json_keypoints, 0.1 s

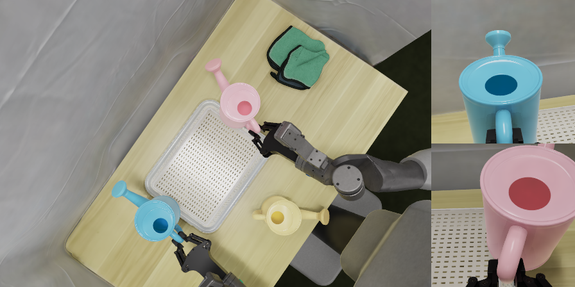R 408 -66 199, 86 2 -51, 2 -100 0, 14. L 405 255 225, 97 -9 -21, -9 -100 0, 15. Camera 442 52 1042, 3 -4 -100, -81 -58 0
{"right": {"points": [304.4, -68.5, 260.4, 407.3, -49.1, 199.3, 408.0, -83.2, 199.3]}, "left": {"points": [288.5, 266.3, 250.3, 403.6, 237.8, 224.7, 406.9, 272.8, 224.8]}}

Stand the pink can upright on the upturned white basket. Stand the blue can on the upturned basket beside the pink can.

{"right": {"points": [298.4, -56.0, 264.8, 400.3, -32.9, 205.0, 402.8, -52.7, 204.9]}, "left": {"points": [283.2, 235.7, 252.7, 398.4, 210.7, 228.1, 401.0, 230.5, 228.0]}}
